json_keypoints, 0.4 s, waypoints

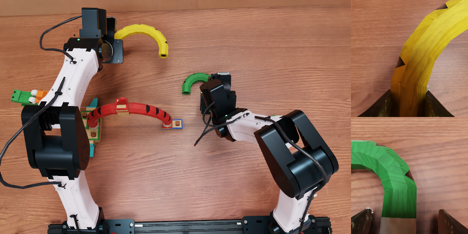R 413 -104 21, 70 -4 -71, -4 -100 1, 59. L 524 220 120, 53 -2 -85, -5 -100 0, 28. Camera 19 24 908, 34 1 -94, -2 -100 -1
{"right": {"points": [328.8, -99.9, 107.3, 414.2, -64.9, 21.0, 411.1, -143.8, 22.0]}, "left": {"points": [459.9, 222.9, 222.1, 522.3, 196.0, 120.4, 524.7, 244.0, 120.4]}}

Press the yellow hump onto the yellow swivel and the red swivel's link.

{"right": {"points": [258.6, -150.7, 222.9, 332.3, -85.9, 144.6, 339.7, -157.2, 127.3]}, "left": {"points": [456.1, 170.2, 303.1, 527.9, 123.4, 218.5, 536.9, 141.3, 218.6]}}
